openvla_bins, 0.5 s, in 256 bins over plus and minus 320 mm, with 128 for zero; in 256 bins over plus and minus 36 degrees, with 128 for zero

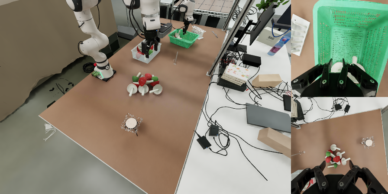R 38 -264 713, 8 60 80, -61 66 -44, 88. L 532 -870 1579, 3 59 81, -58 67 -47, 42. Camera 874, -2 -59 -80

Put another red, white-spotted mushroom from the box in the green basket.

128 128 128 128 128 128 255 114 117 98 149 141 105 231
